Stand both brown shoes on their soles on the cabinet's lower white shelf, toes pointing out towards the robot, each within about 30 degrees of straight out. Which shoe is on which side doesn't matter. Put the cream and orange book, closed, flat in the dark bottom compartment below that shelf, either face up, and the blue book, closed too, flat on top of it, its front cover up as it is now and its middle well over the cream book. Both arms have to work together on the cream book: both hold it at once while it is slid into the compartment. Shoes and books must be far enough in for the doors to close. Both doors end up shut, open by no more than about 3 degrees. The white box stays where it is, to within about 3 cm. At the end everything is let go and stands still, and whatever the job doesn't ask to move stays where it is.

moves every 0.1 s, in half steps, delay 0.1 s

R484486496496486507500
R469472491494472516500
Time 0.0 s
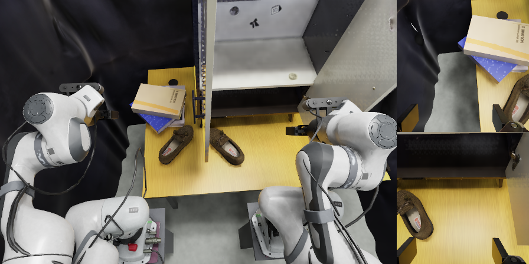C563 R589683343495587550600503504088e574672201 L410684363498587549600501501088e430640213

R453462487491458523500
R446454482493450529500
R444462481493446529500e575450519
R445472479493444529500e569456520
R448486472494444524500
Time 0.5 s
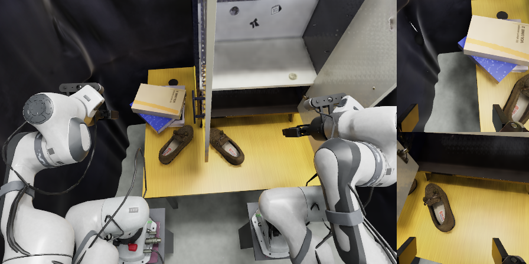C563 R581679341473585544595516527088e585670202 L410684363498587549600501501088e430640213

R451496467495444522500
R449504461497442519500
R448510457496440517500e551484516
R447514453498440515500e546482518
R449518453497440511500
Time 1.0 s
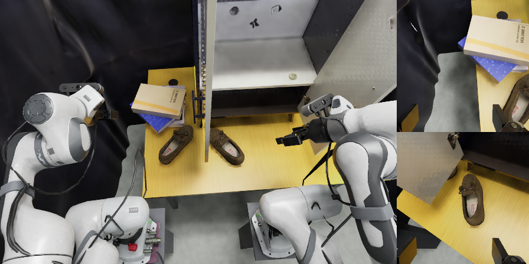C563 R571681335450582529578528556088e596668204 L410684363498587549600501501088e430640213

R453518454499440511500
R453518454499440511500
R454516456500438510500e550472527
R456514457500438510500e551468531
R460510463503440512500
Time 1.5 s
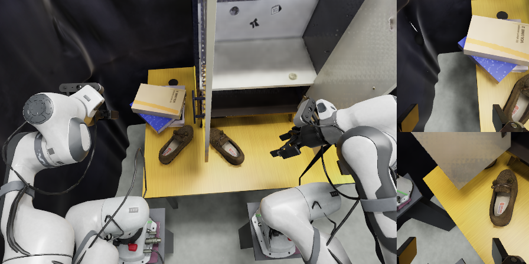C563 R563686327440579509553531579088e605666208 L410684363498587549600501501088e430640213

R465508467505440513500
R466508471506440515500
R467508473506440515500
R468510477506440517500e565462556
R468512481508442517500e563460561
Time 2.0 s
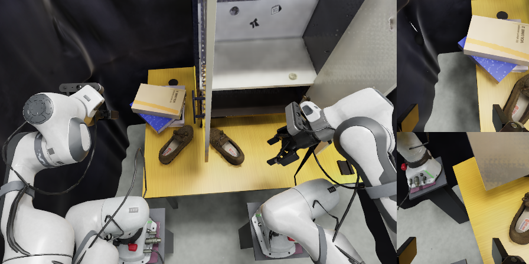C563 R556688322435575490520530593088e616663215 L410684363498587549600501501088e430640213

R469516485508442517495
R470518487508442517495
R467520490510442516494
R466520494512444516500
R463520499516446515500
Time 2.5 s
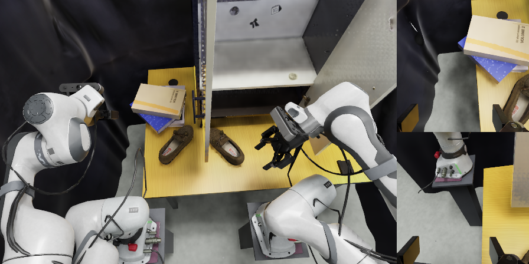C563 R549692318435570470483525595082e628658226 L410684363498587549600501501088e430640213

R462518503519446512500
R458514504521446511495
R454510505523448511495
R448504505527448508493
R443500504529450507500
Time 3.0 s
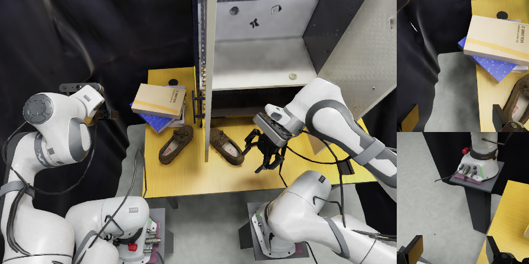C563 R540695315442569457451513586076e638653241 L410684363498587549600501501088e430640213

R435496497532450504495
R430496493535450501500
R422498486537454501500
R418500483537456501500
R433500488529466501500
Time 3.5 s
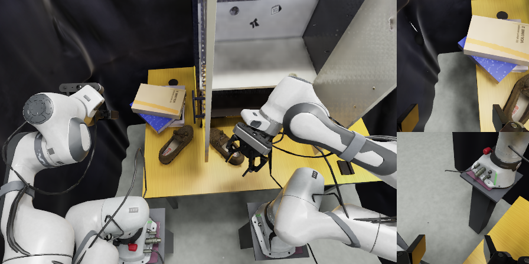C563 R528695311454575454428498569071e643649257 L410684363498587549600501501088e430640213

R432504482527470501495
R428506477528472503495
R423506472528472503500
R415510465526474504500
R410514461524476504500
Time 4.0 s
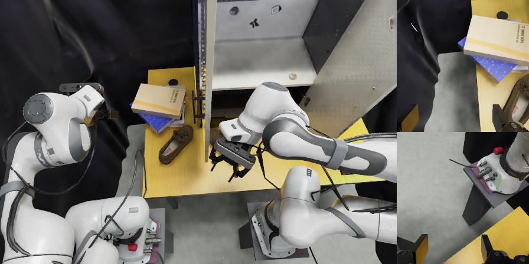C563 R515697306462583459416487553066e642643269 L410684363498587549600501501088e430640213

R407516457522476505500
R426512467516482504500
R424514469513482503495
R419516471513484503495
R410518469513482503495
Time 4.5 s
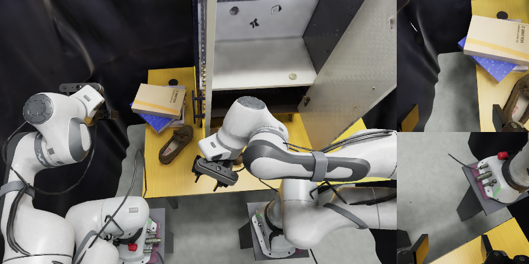C563 R502700298466587465411481540063e636635278 L410684363498587549600501501088e430640213

R424512476511486501500
R417512481508486500500
R408510488508486500500
R396512487508484500500
R411510491506488500500
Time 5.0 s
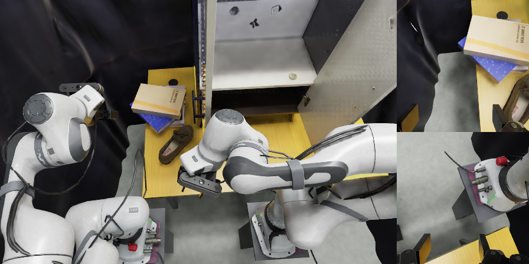C563 R489704293468589468408478532061e625626284 L410684363498587549600501501088e430640213

R409518500503488497494
R406522511499488496494
R395526518497486495495
R410520520497490497500
R409526531497490495500
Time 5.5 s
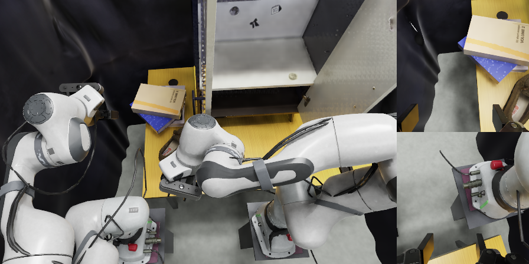C563 R476708292473591467405481525054e607617289 L410684363498587549600501501088e430640213

R409530541494490493500
R405534548492490494500
R422528542494492493500
R430530550494492491494
R435530555491492490494
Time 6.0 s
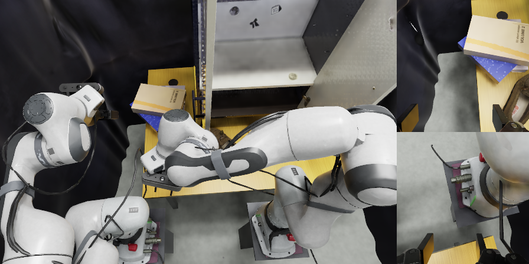C563 R464715299478591464404486522054e585612291 L410684363498587549600501501088e430640213

R433530564489492490495
R444524555492494492500
R450524564494496491500
R455524569492496492500
R456524581492498492500
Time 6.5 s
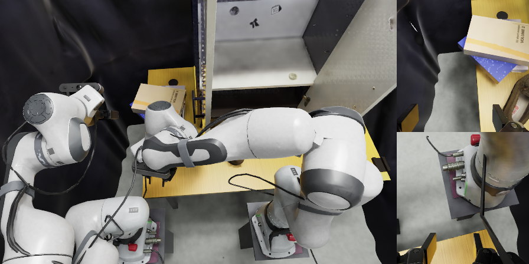C563 R456722309484590460403492521048e566612290 L410684363498587549600501501088e430640213

R464516569492498494500
R470514578494502493500
R475510580496504491500
R480508592498506490500
R481504575498504492500
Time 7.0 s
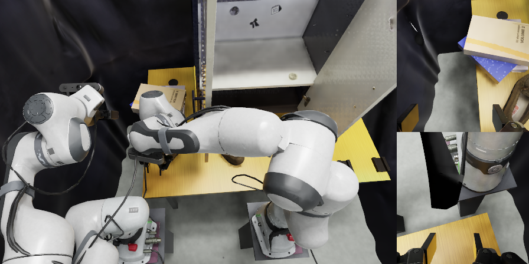C563 R453727323488590458403499524048e552615290 L410684363498587549600501501088e430640213

R484502578500506494500
R485502582502510493500
R488500592504512493500
R490498575504510493500
R495498578506512492500
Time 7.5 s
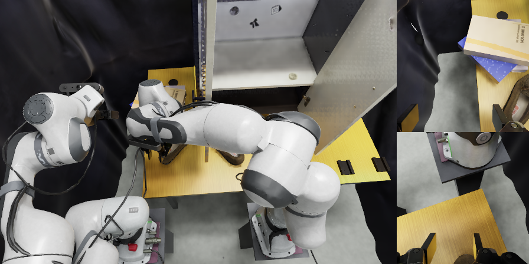C563 R453729338490592462405502530048e543619292 L410684363498587549600501501088e430640213

R497498581510516491500
R502496592514518488500
R503496580512516489500
R504498583516516490500
R508500589518518489500
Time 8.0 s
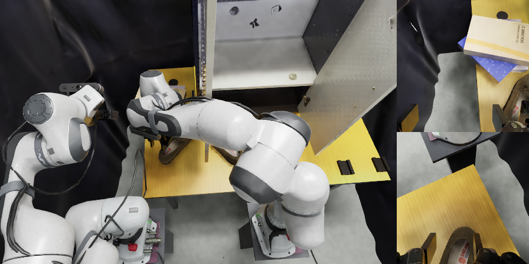C563 R454730352491594468408504539048e539622294 L410684363498587549600501501088e430640213

R510502597522520490500e488512519
R507502585521516493500e490510517
R506504575517516496500
R504506565514514499500
R508510566512514499500
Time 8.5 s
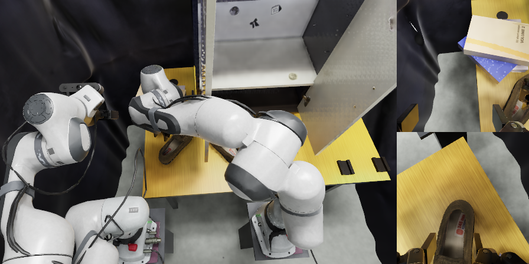C563 R456731364493597478412504547048e537623296 L410684363498587549600501501088e430640213

R514514565512514499500
R518516566510514498500
R522518563508512498500
R500500500500500500500
R500500500
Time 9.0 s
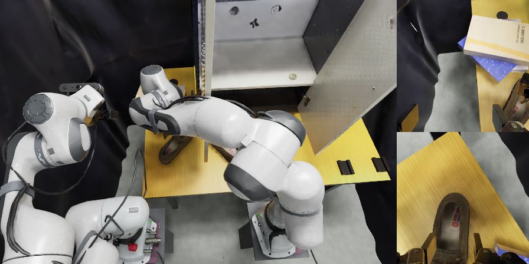C563 R456732367493598482414503550048e537623296 L410684363498587549600501501088e430640213

R497494488
R496492491
R496492491
R496492493
R499492494
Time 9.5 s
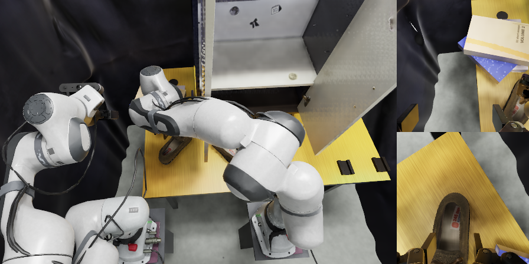C563 R455732367493598483414503550048e536624295 L410684363498587549600501501088e430640213

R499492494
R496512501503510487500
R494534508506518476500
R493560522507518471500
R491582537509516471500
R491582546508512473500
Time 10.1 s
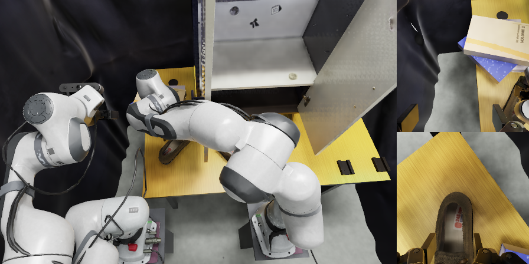C563 R455736366498599484417508556048e533626295 L410684363498587549600501501088e430640213

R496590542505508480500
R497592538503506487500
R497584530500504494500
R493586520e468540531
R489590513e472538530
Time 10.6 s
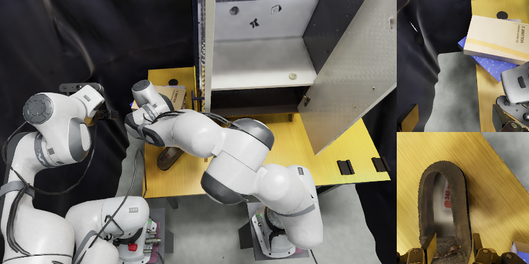C563 R457752370509599486421515559048e522635297 L410684363498587549600501501088e430640213

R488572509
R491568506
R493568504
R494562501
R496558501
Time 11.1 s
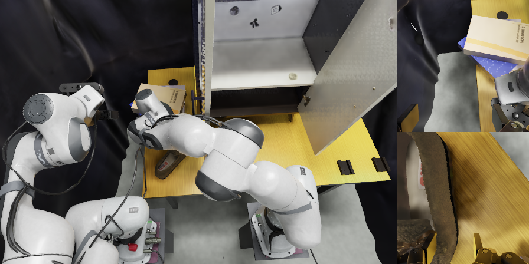C563 R457765370510599487421516560048e519640300 L410684363498587549600501501088e430640213

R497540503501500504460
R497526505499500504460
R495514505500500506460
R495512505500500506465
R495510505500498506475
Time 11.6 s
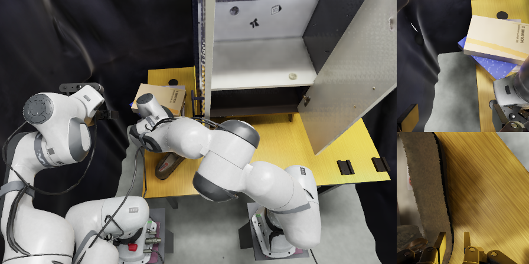C563 R457770370510599487422516560020e517642300 L410684363498587549600501501088e430640213

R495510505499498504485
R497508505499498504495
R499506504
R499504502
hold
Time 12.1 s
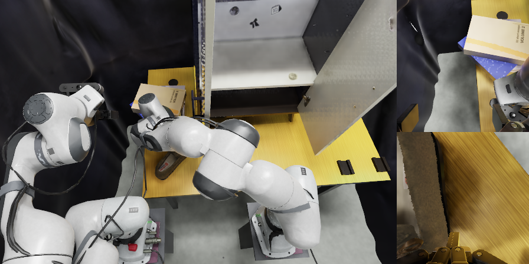C563 R457771371507599487421514560000e517642301 L410684363498587549600501501088e430640213

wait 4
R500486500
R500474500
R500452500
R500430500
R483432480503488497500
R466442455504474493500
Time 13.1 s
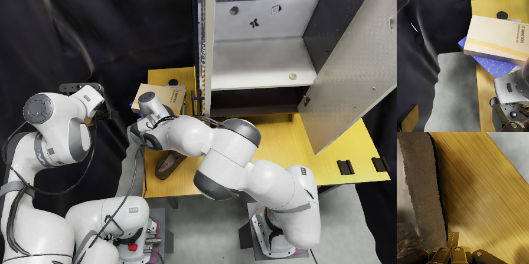C563 R455768371505599487420512559000e518641301 L410684363498587549600501501088e430640213

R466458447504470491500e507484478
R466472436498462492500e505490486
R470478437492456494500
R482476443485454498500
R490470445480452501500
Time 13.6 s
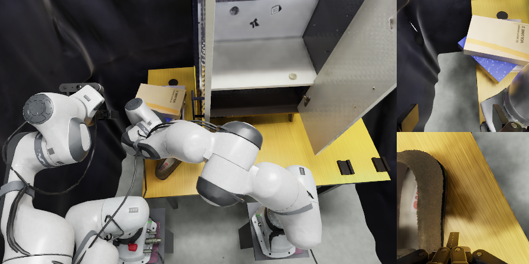C563 R446764361508599489410511542000e519639297 L410684363498587549600501501088e430640213

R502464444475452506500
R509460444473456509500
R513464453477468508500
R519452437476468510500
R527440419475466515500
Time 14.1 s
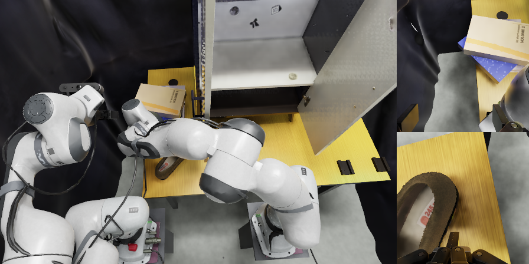C563 R444761352506598480402509515000e521637299 L410684363498587549600501501088e430640213

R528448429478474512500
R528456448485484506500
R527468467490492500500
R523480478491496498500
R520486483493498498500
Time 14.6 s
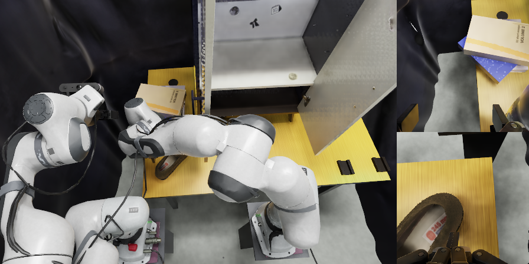C563 R445756345503597474400503501000e526632298 L410684363498587549600501501088e430640213

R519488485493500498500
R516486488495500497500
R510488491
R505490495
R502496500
